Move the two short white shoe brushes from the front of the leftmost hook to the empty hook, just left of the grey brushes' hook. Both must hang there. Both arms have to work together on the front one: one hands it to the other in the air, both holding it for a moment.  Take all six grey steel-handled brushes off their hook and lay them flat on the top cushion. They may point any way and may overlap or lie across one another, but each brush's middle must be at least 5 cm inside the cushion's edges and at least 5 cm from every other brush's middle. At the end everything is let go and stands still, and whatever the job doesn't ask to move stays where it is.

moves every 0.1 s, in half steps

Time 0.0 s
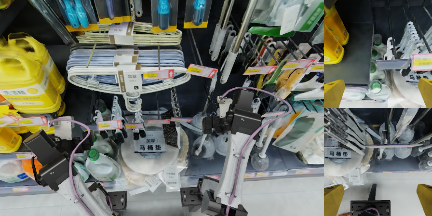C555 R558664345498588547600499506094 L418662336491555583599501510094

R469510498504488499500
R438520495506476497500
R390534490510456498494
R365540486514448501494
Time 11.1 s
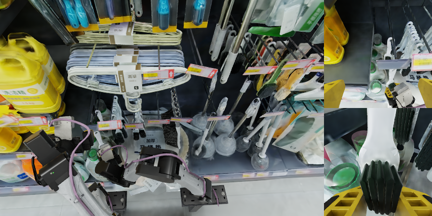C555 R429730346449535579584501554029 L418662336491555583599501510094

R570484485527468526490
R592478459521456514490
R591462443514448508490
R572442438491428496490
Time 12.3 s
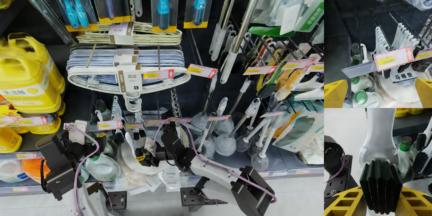C555 R476697326406534504507508599029 L437662336522545587597500476085

R619380362490420536490 L695468466549626489493
R595384407506450533490 L684472448544628484490
R572392458522480531490 L673478434539630481493
R539432481516492519490 L650472420540628476491
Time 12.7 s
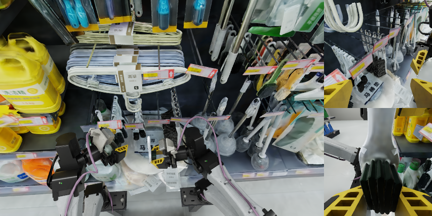C555 R490679318402517492491498600029 L466661328577527558560500420073

R518466487508492509490 L638466410542630474494
R505486485501490504490 L604484426525602479494
R502488487498492502490 L577508443506578487500
R502486489500492502490 L539510468501542494500
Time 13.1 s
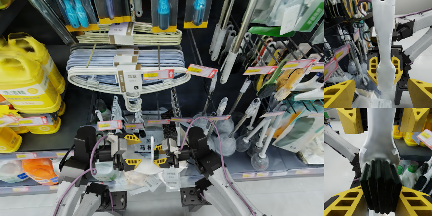C555 R492678317402516491490496599029 L483662317598516513513502401067

R501486492501494504490 L517506485501520496500
R501488494501494504490 L506496491505510495500
R499494496 L504496491506508497500
R500496500 L504498491504506497500
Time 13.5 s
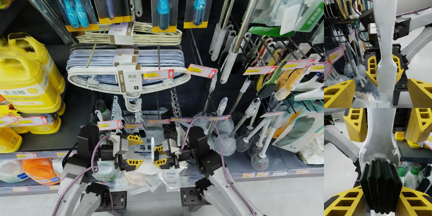C555 R492676315402515487487496599029 L484662317598515509509503400067

L502498491502506498500
R501498504 L503498493
R501498504 L501498494
R500498502
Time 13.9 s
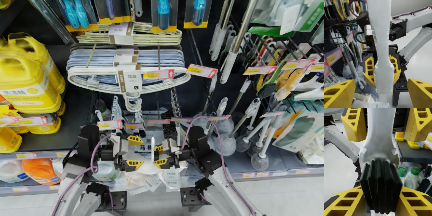C555 R492676316402514487487496599029 L485662316599514507507504400067

hold
hold
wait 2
L514508510502494498493
L530516519503488495493
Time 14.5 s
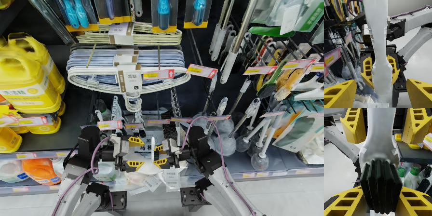C555 R492676316402514487487496599029 L486663315599514505505504400062

L539520525505484495493
L539510537508476497500
L537506526506484499500
L536510508500496502500
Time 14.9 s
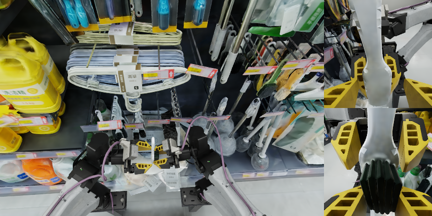C555 R492676316402514487487496599029 L493667314599514505504505400057

L524508508
L513508516498492502500
L504502522500490500500
L501500518500490500500
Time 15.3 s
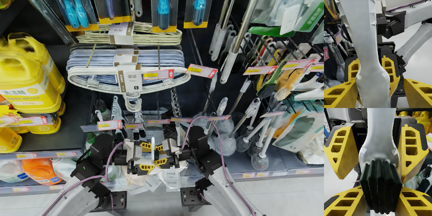C555 R492676316402514487487496599029 L495669313599514503503504400057

L501498516500492500460
L501500516500492500460
L500500510500496500461
R499502508 L501502504498498500471
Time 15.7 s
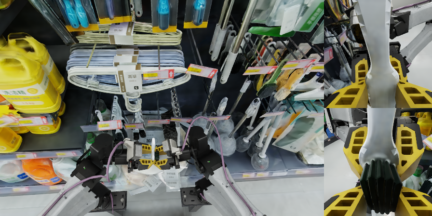C555 R492676315402514485485496599029 L495668315599514506506505400030

R499502508 L501502504498500500471
R499502506 L500502502498500500471
R499502506
R499502504
R499502504
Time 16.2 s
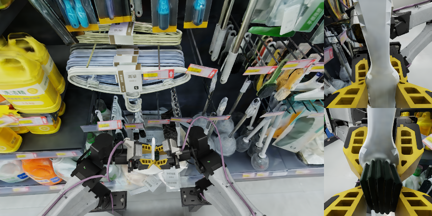C555 R492676315402514486485496599029 L495668315599514507506504400030

R499500504
hold
hold
hold
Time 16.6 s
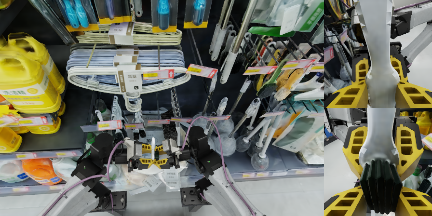C555 R492676315402514487486496599029 L495668316599514507506504400030

hold
R498500502500500500528
R498500502500500500528
R500500500500500500525
R501502492
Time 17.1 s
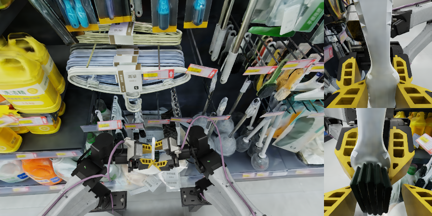C555 R491676317402515491490494599056 L495669316599514507506503400030

R502502487496494501500
R502502487496494501500
R531506480492498499500
R557508469486500499500
R568502506495528493500
